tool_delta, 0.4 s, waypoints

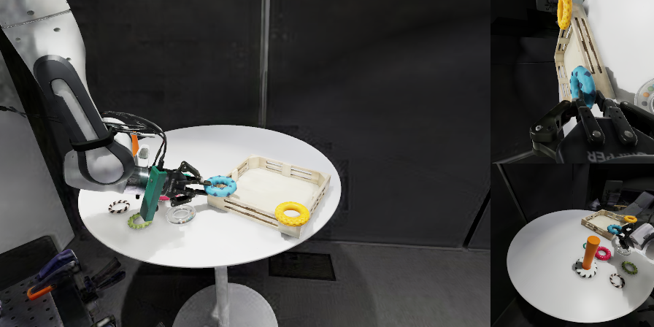R -113 447 663, 86 38 34, -35 93 -14, 28. Camera 520, 0 48 88, 100 0 0

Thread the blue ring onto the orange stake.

R494465478500499499472
